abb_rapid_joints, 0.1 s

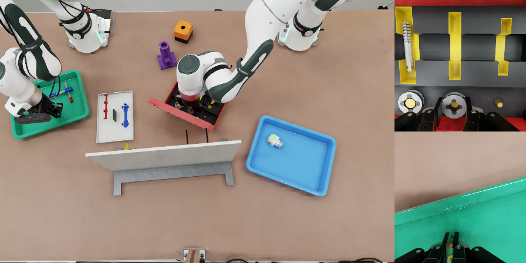R joints -17 10 5 -152 1 162 -18, 409 -606 25, 0 0 -100, 10 -99 0, 10. L joints -33 41 -23 -102 22 138 138, 391 -3 26, 0 0 -100, 43 90 0, 36. Camera 850 35 1043, -33 -1 -94, 0 100 -1
T_ROB_R: MoveAbsJ [-17.0,9.8,5.3,-152.2,0.8,162.3,-17.8], vmax, fine, tool0;
T_ROB_R: g_MoveTo 10.1;
T_ROB_L: MoveAbsJ [-32.9,41.1,-23.4,-101.6,22.1,138.2,137.7], vmax, fine, tool0;
T_ROB_L: g_MoveTo 35.8;

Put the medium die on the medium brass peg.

T_ROB_R: g_MoveTo 0.2;
T_ROB_L: MoveAbsJ [-33.3,41.7,-23.0,-101.4,22.3,138.5,137.6], vmax, fine, tool0;
T_ROB_L: g_MoveTo 0.0;
